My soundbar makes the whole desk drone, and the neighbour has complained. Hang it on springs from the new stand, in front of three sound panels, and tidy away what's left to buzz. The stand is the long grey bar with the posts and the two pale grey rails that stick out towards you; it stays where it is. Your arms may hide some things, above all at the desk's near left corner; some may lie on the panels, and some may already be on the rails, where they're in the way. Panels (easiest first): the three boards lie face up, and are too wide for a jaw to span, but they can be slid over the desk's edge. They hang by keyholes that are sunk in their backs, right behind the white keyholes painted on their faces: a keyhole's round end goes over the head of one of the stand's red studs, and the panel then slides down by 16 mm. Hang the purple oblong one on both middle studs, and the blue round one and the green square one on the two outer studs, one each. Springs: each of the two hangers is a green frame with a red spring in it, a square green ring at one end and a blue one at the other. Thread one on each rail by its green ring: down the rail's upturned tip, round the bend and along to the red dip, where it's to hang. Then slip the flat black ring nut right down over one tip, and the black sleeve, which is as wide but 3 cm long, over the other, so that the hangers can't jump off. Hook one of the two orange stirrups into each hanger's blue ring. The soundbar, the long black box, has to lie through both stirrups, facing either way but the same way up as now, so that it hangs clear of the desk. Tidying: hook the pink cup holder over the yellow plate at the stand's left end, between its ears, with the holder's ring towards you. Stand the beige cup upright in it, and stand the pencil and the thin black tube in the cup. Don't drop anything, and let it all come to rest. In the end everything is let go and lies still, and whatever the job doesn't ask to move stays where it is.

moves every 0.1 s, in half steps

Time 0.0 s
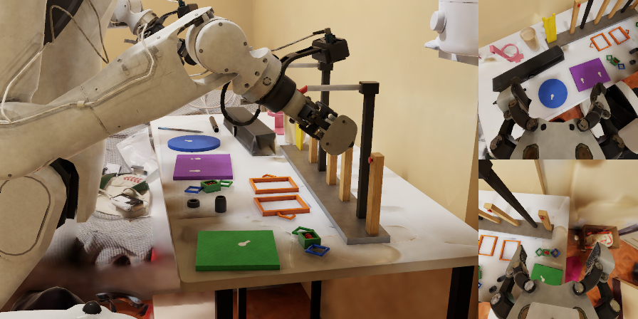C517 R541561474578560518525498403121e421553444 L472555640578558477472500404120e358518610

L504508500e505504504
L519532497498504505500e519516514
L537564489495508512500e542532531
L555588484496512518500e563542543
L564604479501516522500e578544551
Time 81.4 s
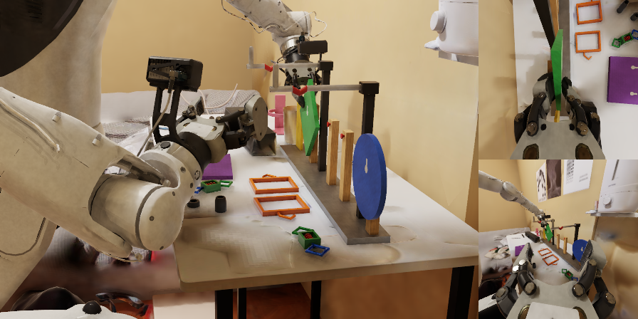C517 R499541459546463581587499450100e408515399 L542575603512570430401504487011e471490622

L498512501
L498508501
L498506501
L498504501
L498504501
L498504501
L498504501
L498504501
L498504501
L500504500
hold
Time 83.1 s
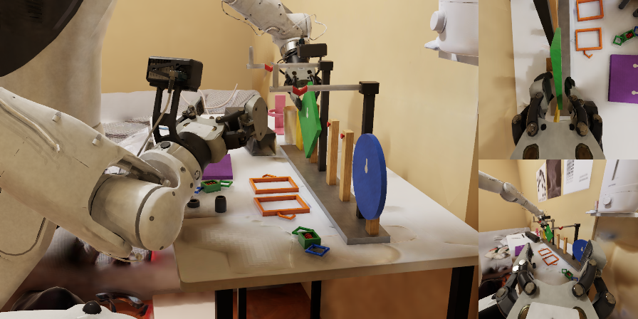C517 R499541459546463581587499450100e408515399 L542577604512571431401504488024e471491622

L501498497
L497476515
L495458532
L481442536
L468436525501498502500
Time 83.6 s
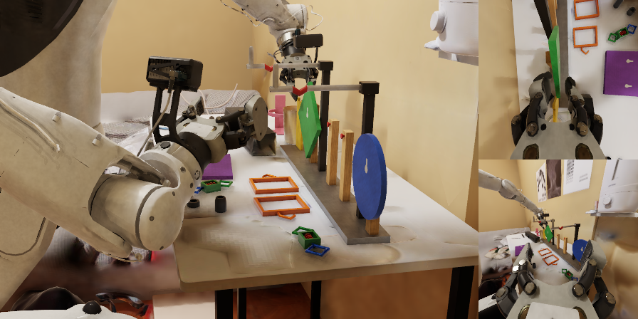C517 R499541459546463581587499450100e408515399 L539570610511572432401504488025e468484626

L449448503503494501539e459386550
L437466485504490500539e446390548
L428480480505492502527
L444506481505488497508
L454536482507484496500
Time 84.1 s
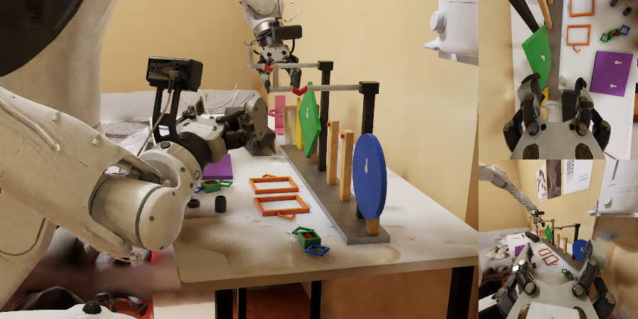C517 R499541459546463581587499450100e408515399 L526568609520577439403508479063e457464637

L448552485506484499500
L454554479504482500500
L460556474505480502500
L461558471506480503500
L460556465506480506500
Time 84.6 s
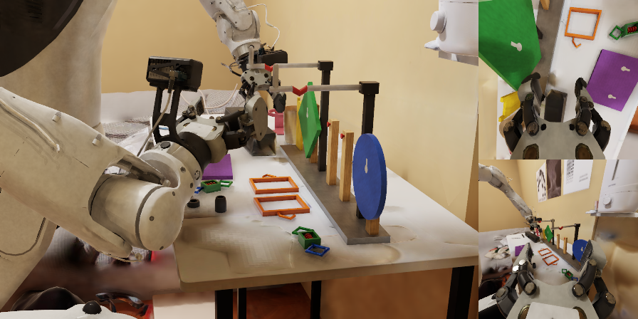C517 R499541459546463581587499450100e408515399 L518582605531581451408512462063e453465640

L458554457504480507500
L460552451504482507500
L459544443503482510500e505524502
L460536435501480511500e506524499
L462530432499480510500
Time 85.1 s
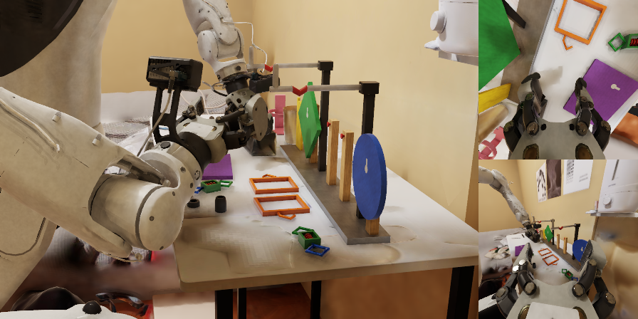C517 R499541459546463581587499450100e408515399 L509594594534586462417509446063e455470640

L460524431500482512500
L462516432500484512500
L468508438499488510500
L474506448499492510500
L484502467498496505500
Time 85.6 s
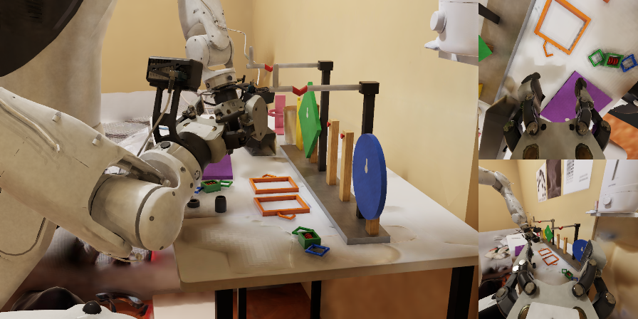C517 R499541459546463581587499450100e408515399 L502598582531589468424503436063e459473637

L490502474497496504500
L488502475497494504500
L486502471497496504500
L488500475499496503500
L490500478499498503500
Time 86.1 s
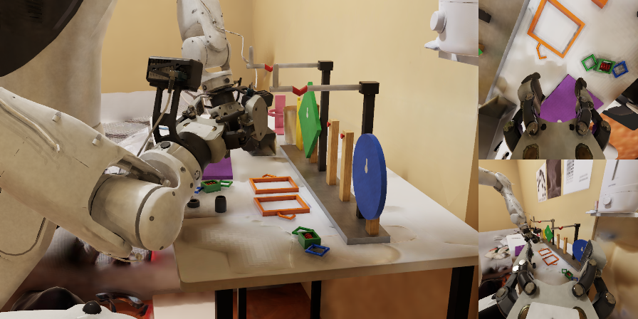C517 R499541459546463581587499450100e408515399 L500599578531590469427502432063e461475635

L491500480497498504500e499508503
L491500484e497510504
L494498485498498501500
L494498485499498503500
L493500483
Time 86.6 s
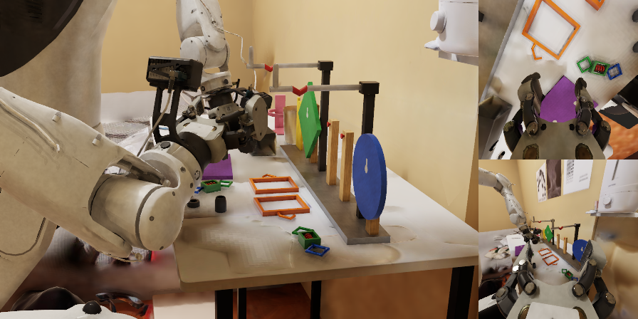C517 R499541459546463581587499450100e408515399 L499599575530591470428501431063e461476635

L495498487
L496498493
L499498494
L499498494
L499498494
L499498494
L499498494
L500498496
L498498496
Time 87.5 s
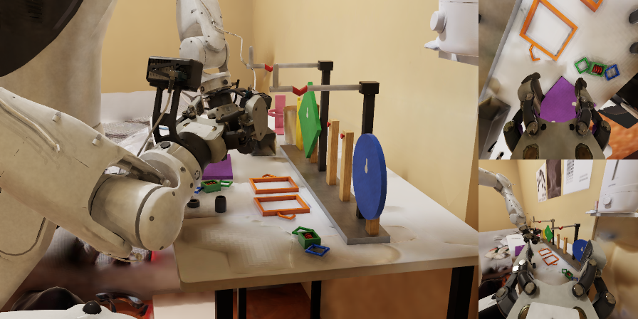C517 R499541459546463581587499450100e408515399 L498599574529591470428500431063e462477635

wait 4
L497528499
L494556501
L490564503
L492556502
L489532509
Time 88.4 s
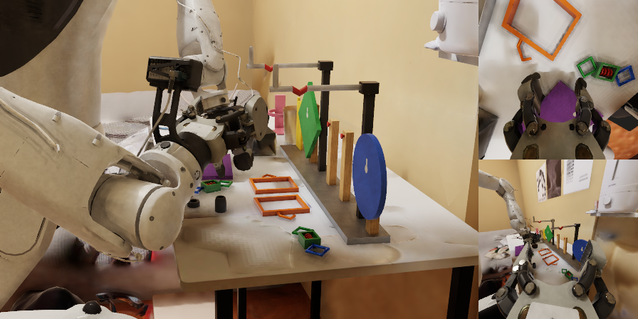C517 R499541459546463581587499450100e408515399 L497610574529591469428500431063e464484632

L484516516
L474506532
L463504541e467498532
L453502551e458496539
L448502554
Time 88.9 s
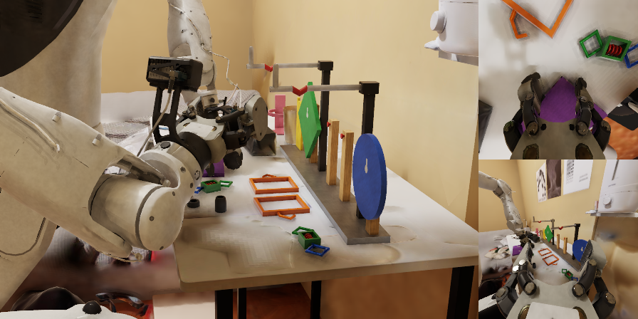C517 R499541459546463581587499450100e408515399 L489611582530590469427500431063e458484638

L463504536
L466502537
L457500546
L465502540
L468502533
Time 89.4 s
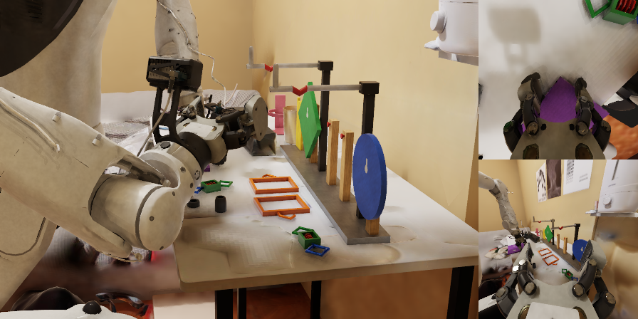C517 R499541459546463581587499450100e408515399 L481611591530590469428500431063e451482643

L468500533
L464502538
L477502524
L483502519e475500513
L483502519e475500513
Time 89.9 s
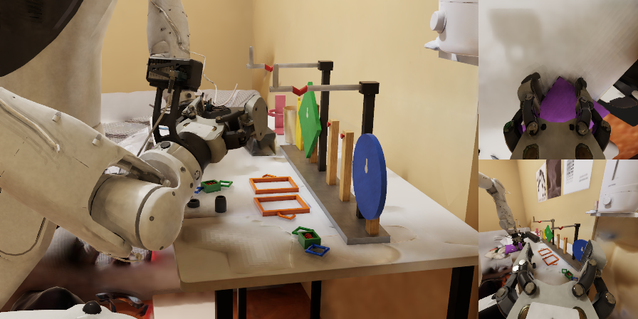C517 R499541459546463581587499450100e408515399 L475611597529590469427500431063e446481646

L481502520
L484502516
L487500514
L489500513
L490500510
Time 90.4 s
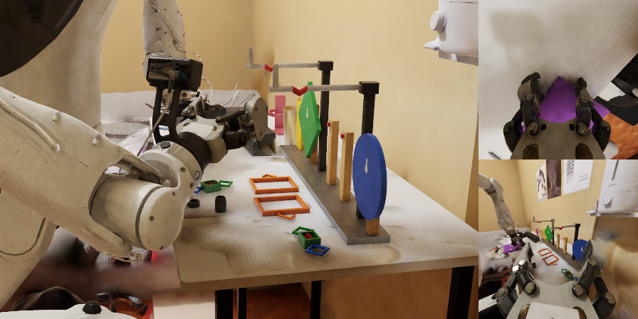C517 R499541459546463581587499450100e408515399 L472611600529591469428500431064e442480648

L490502510
L491502509
L491502509
L495500507
L497500506
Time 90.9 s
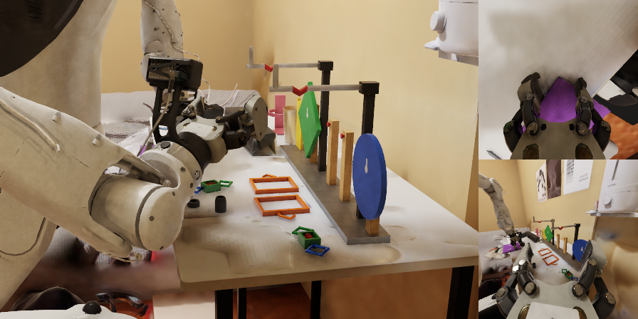C517 R499541459546463581587499450100e408515399 L471611601529591469428500431064e441479649

L497500504
L496502502
L496502502
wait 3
L503472496
L507442492499498503500
L506446490494486506500
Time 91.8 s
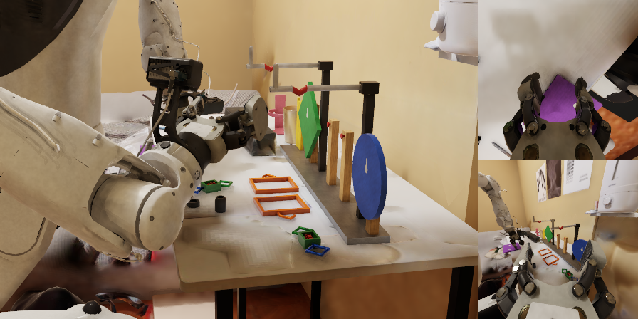C517 R499541459546463581587499450100e408515399 L471605601528591470429498429064e437476650

L497464495490476510500
L482484496487470514493
L480494497487466514493
L476500497487466514486
L477498495489466513486
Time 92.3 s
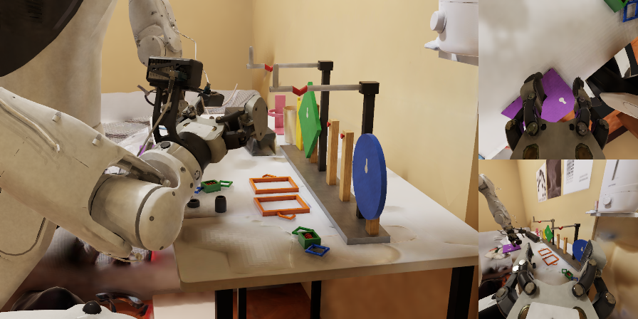C517 R499541459546463581587499450100e408515399 L466602600526591468453482413051e426475653

L477496492488464511490e444516510
L478494489487464509500e439518509
L476494490486464508500
L477492487487464505500
L477492487489462504500
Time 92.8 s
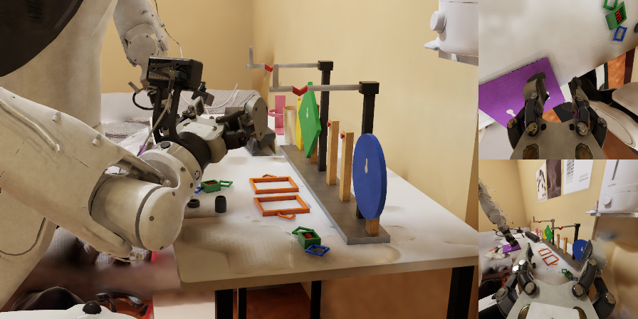C517 R499541459546463581587499450100e408515399 L460601598530589467485470406045e412479655

L474492487487462505500
L474490487486462503500
L475490488487462501500
L474492487488462500500
L474492487488462500500e461502492
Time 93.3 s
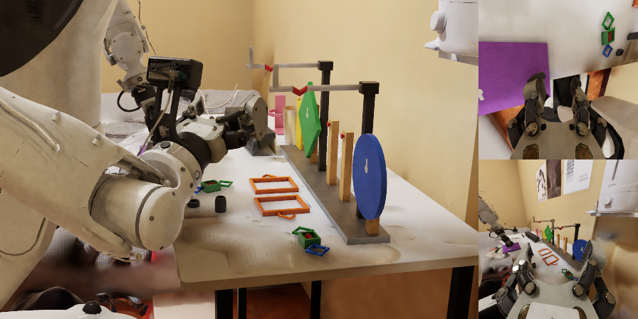C517 R499541459546463581587499450100e408515399 L454598595540586469517460410045e396482653

L473492488487464498500e466500492
L472494490487464498500
L472494490486462496500
L475494491487462493500
L477496495487462493500
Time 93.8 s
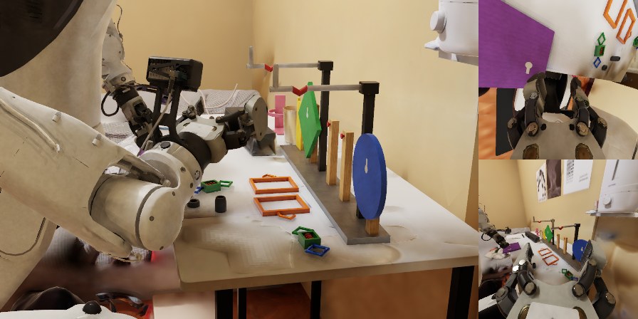C517 R499541459546463581587499450100e408515399 L448597594554581476543449425045e384483649

L475498496487464493500
L475500500486464492500
L475504505486464492500
L476506511488464491500
L477508513487464489500
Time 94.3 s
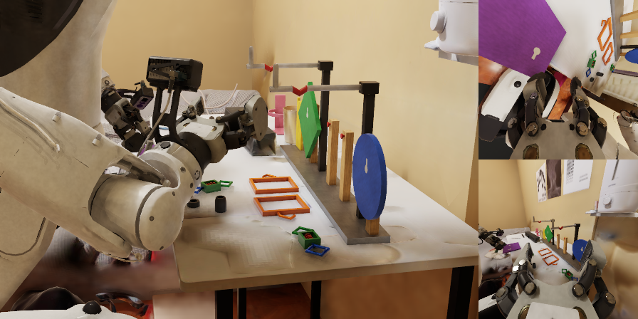C517 R499541459546463581587499450100e408515399 L443597594565574485558439446045e371486642

L475512516486464487500
L472516520486464487500
L472520524486466487500
L472522529486466487500
L475526537486466487500
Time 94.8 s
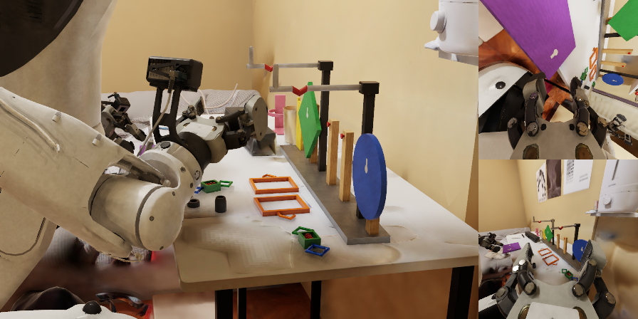C517 R499541459546463581587499450100e408515399 L437600600577563499561425477045e359492630

L475530541485466485500
L476532543487472484500
L477532538489478488500
L483526532490482490500
L492514518494488494500
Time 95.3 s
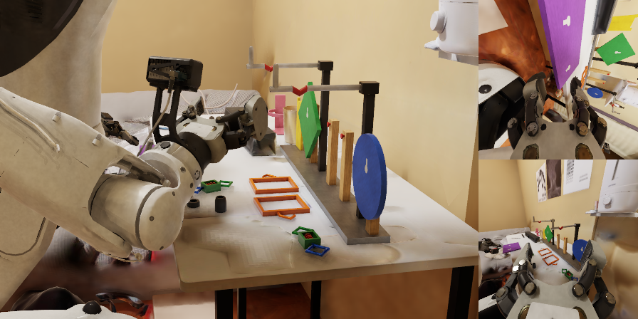C517 R499541459546463581587499450100e408515399 L431607609583555510555417498045e355499623

L493512516495492496500
L495512516494490494500
L494514517497492495500
L495510512497494495500
L497508511496494497500
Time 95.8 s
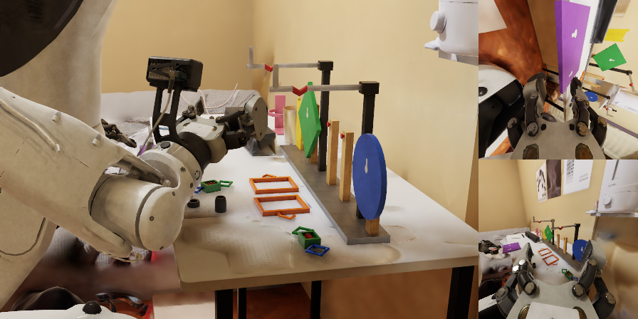C517 R499541459546463581587499450100e408515399 L430609613584552514552415505045e355502620

L498506508496494497500
L499504507498496496500e492508482
L497506506498496496500e490508478
L498506513498494496500
L499504510
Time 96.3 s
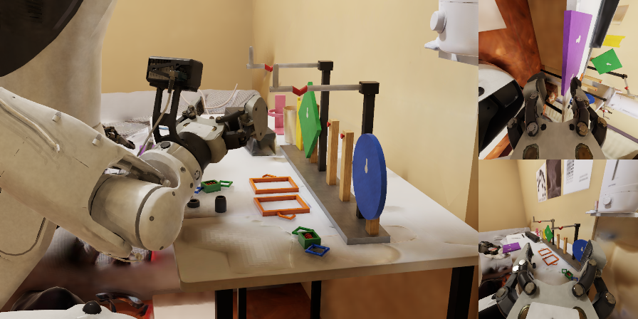C517 R499541459546463581587499450100e408515399 L429611615585550516550414509045e353503618

L501502506
hold
hold
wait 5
L520502503
L535502506500498500500
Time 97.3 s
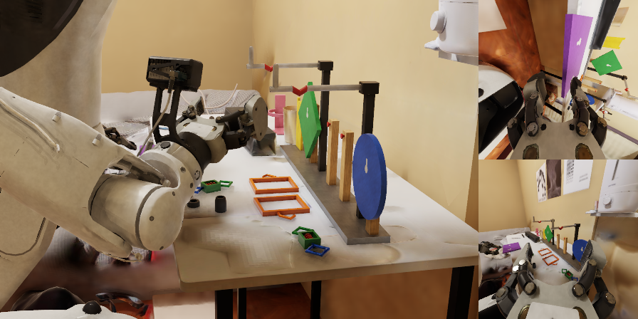C517 R499541459546463581587499450100e408515399 L431611615585551516550414510045e354504618

L542500506
L533500507
L523500505e500508491
L518500504e496508489
L516500505
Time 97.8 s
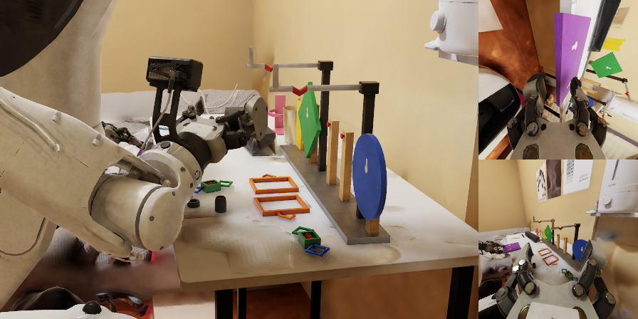C517 R499541459546463581587499450100e408515399 L437612617585550517549414510045e355507617

L515500503
L514500501
L513500502
L513500502
L513500502500498500500
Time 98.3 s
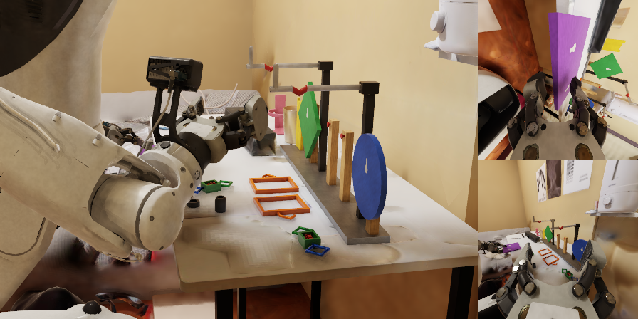C517 R499541459546463581587499450100e408515399 L440612617585550517549414510045e355508617

L511498503
L505498502502500499495
L503500501502500499495
L501500502500500500492
L500500500500500500492
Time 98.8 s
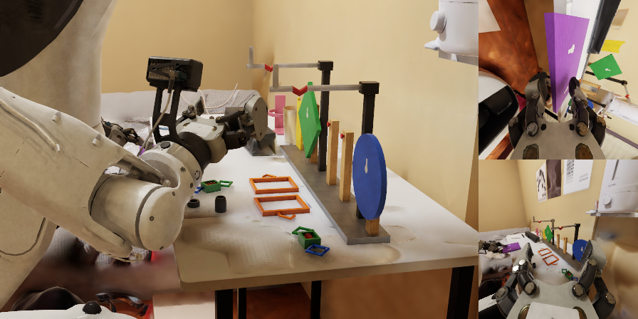C517 R499541459546463581587499450100e408515399 L441612617585550518549413510038e355508617

L500500500500500500492
L500500500500500500492
L500500500500500500492
L500500500500500500492
L500500500500500500492
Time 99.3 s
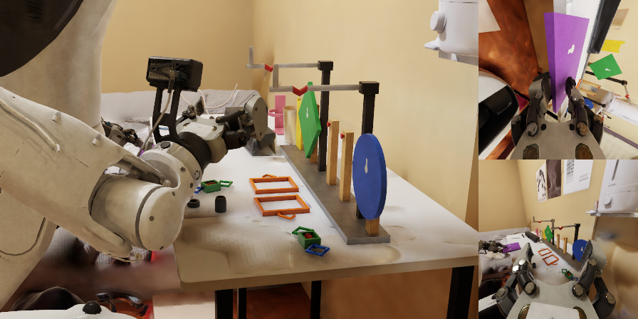C517 R499541459546463581587499450100e408515399 L441612617585550518549413510025e355508617

L500500500500500500492
L500500500500500500492
L499500498500500500495
L499500498500500500495
L499500498500500500506
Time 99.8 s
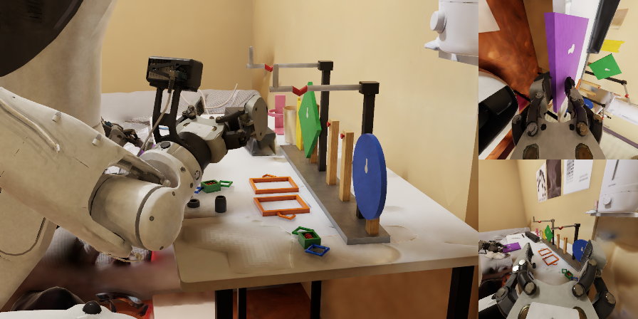C517 R499541459546463581587499450100e408515399 L441612617585549518548413510023e355508617

hold
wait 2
L500486500502500495490
L500472500503500489490
L498462501502500487479
L499456503503500485482
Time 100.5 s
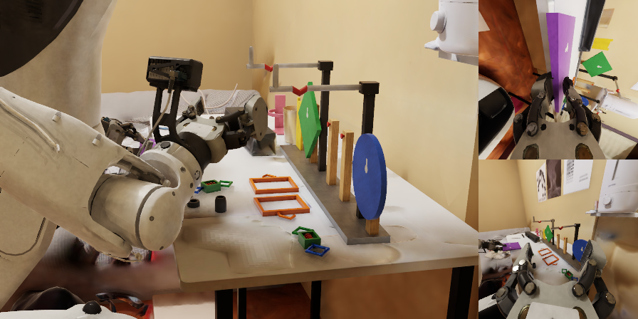C517 R499541459546463581587499450100e408515399 L442605617589542518541409509014e354506616

L499442498504504482485
L500430496506506481488e478472480
L502448478508520489490e484472493
L504470466507532496490
L506484460507538501490
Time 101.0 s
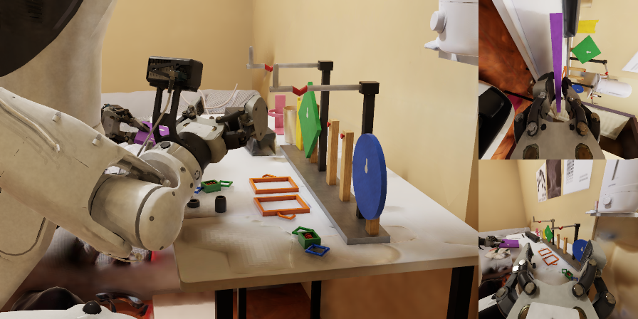C517 R499541459546463581587499450100e408515399 L442594611595532504532405498011e352501617

L506486458508540502490
L506488458509540504490
L507488459509540504490e513482527
L510486460508538502490e512482525
L512486464510538501490
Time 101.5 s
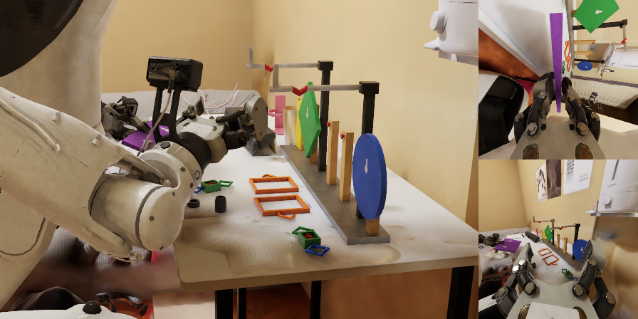C517 R499541459546463581587499450100e408515399 L443592600589536474532407480011e356496625

L512484464511538503490
L512484464511538503490
L511482462511540503490
L512482464513540502490
L514478463512538500490
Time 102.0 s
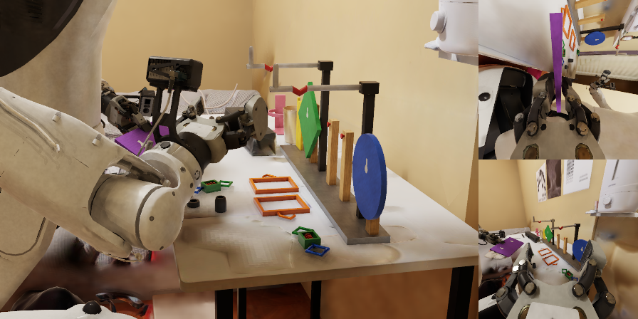C517 R499541459546463581587499450100e408515399 L446588590575543449524411461011e364491635

L516478462512538500490
L516478462514538501490
L516478464514538501490
L516476464513538499490
L517476465513538499490
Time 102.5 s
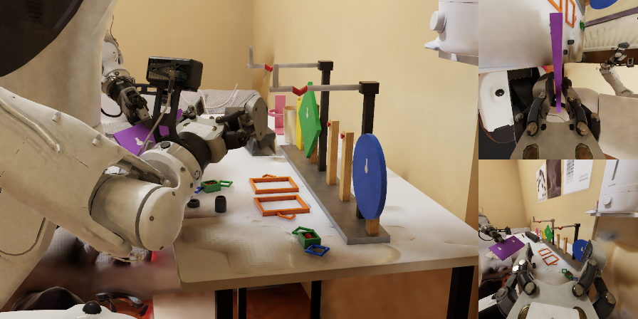C517 R499541459546463581587499450100e408515399 L449584581554551434510417445011e374486644

L519474464514538501490
L522474465516538500490
L522472465515538499490
L522472465515538499490
L526470465516538496490e572486527
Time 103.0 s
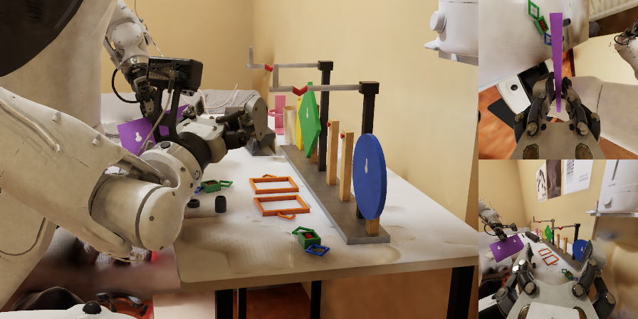C517 R499541459546463581587499450100e408515399 L453578573531562428491426433011e388483650

L529468466516538496490e580486525
L526470465517538498490
L529468466518536495490
L532466467518536495490
L532468467518538495490
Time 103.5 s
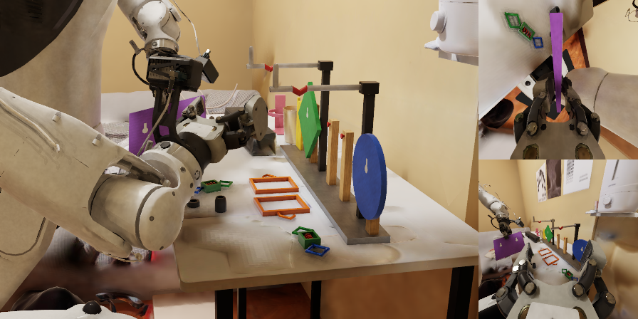C517 R499541459546463581587499450100e408515399 L459572565509573432468437429011e409479654

L536468466519538494490
L537466468521536493490
L540466469520536491490e604468477
L542466468520536491490
L547466470520536491490
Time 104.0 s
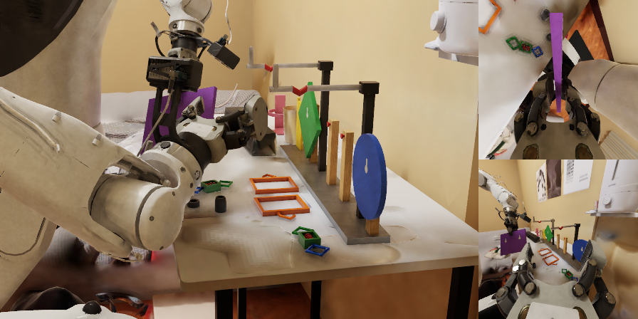C517 R499541459546463581587499450100e408515399 L468564558493584446444452433011e436470649

L550466470519536489490
L557466471521534488490
L559466470521534488490
L565466469520534487490
L566468471520532487490e566476437
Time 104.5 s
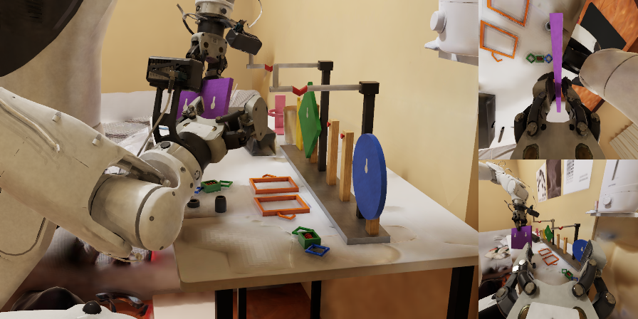C517 R499541459546463581587499450100e408515399 L482557552488593466422470445011e457460635

L544480480511520491490e538490461
L546484479510518492490
L557484483516524491490
L553482480512520489490
L555486484510518490490
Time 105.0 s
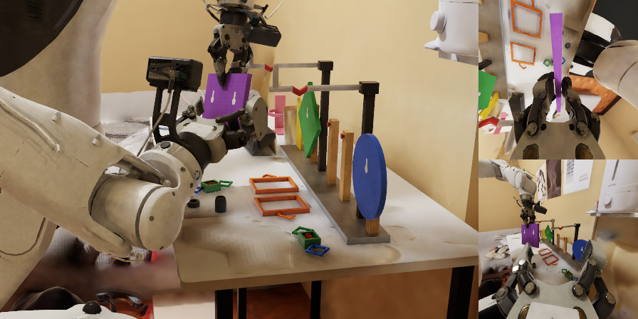C517 R499541459546463581587499450100e408515399 L494553548489597478411481458011e467457623

L564490483513520491490
L569488480512520489490
L568496483510518490490e529512457
L571504488510516490490e528520460
L572508486509516491490
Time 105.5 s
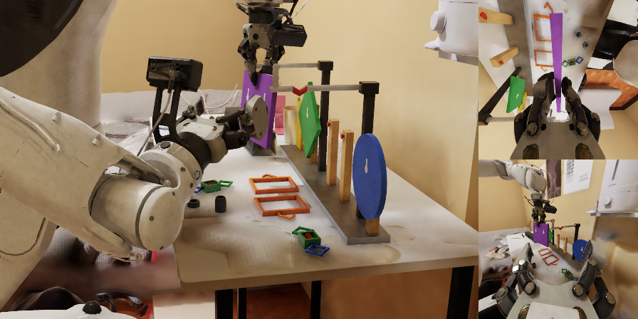C517 R499541459546463581587499450100e408515399 L511552545496599490404493471011e474458612

L548504487505512493490
L548510492503508494490
L558520493504510495490
L568528495504510495490
L545520496503506496490
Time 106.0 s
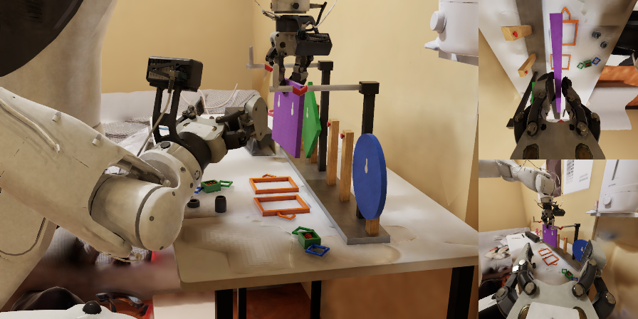C517 R499541459546463581587499450100e408515399 L526556544500600494402499480011e479462603

L544524496503504496490
L553532496503506496490
L552536499501506497490e514544472
L543528499501504497490e512540480
L533522493499504498490
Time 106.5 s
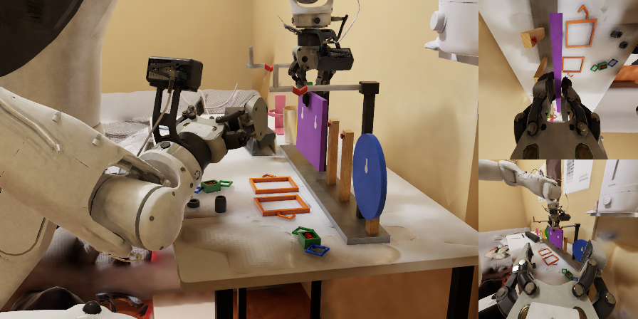C517 R499541459546463581587499450100e408515399 L537563545503600496401503484011e482470597

L526518493
L520516496
L517512498499502498490
L514510497
L510508497
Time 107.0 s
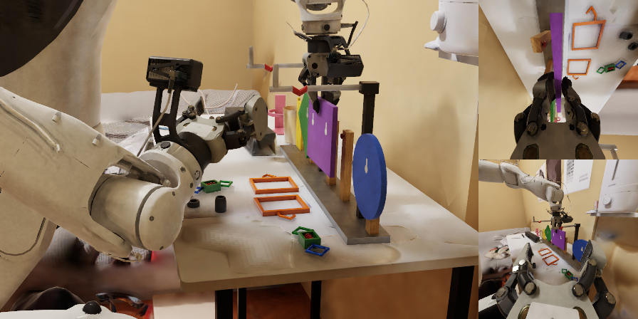C517 R499541459546463581587499450100e408515399 L542566544504600495401503486011e483473593

L507508496
L507508496
L507506496502502499490
L507506496
L504506495
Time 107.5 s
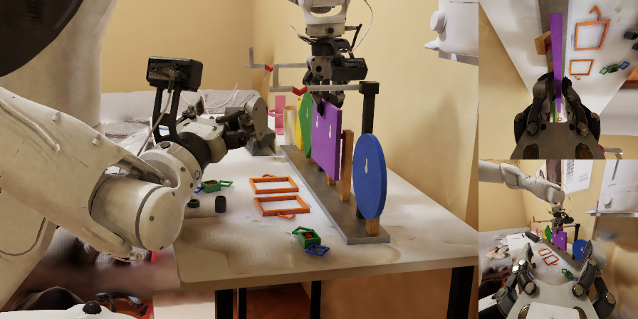C517 R499541459546463581587499450100e408515399 L545567544505600496401504486011e483475591

L503504496
hold
hold
L498502496
L498502496
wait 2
L506500499503502501490
L512498500505502502490
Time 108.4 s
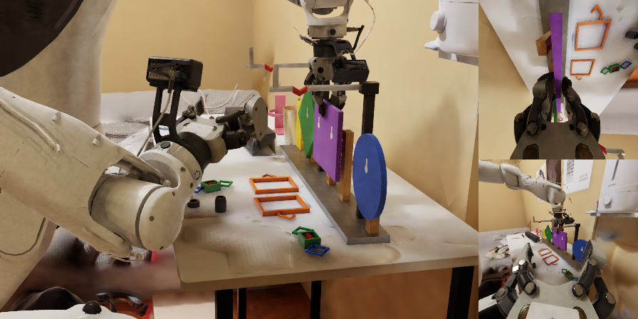C517 R499541459546463581587499450100e408515399 L546568544504600497401504488011e483476590

L510498501
L507500501
L504502500
L504502500
L507500501
